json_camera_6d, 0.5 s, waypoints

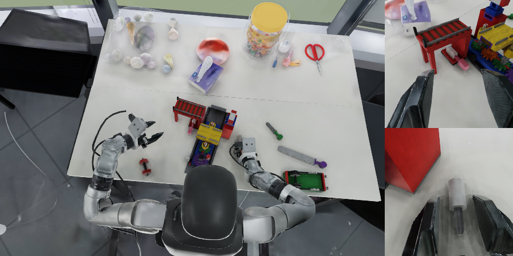R 196 55 1047, -10 -60 79, 99 -9 6, 33. L -124 2 903, 73 -37 58, 61 73 -30, 45. Camera 993, 2 -39 -92
{"right": {"position": [0.196, 0.055, 1.047], "rotation": [-0.038, -0.795, -0.605, 0.994, -0.091, 0.056], "gripper": 0.033}, "left": {"position": [-0.124, 0.002, 0.903], "rotation": [0.314, -0.569, -0.760, 0.609, 0.735, -0.299], "gripper": 0.045}}

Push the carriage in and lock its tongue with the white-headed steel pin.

{"right": {"position": [0.196, 0.055, 1.047], "rotation": [-0.037, -0.796, -0.604, 0.994, -0.089, 0.056], "gripper": 0.003}, "left": {"position": [-0.124, 0.002, 0.903], "rotation": [0.311, -0.569, -0.761, 0.609, 0.734, -0.300], "gripper": 0.046}}
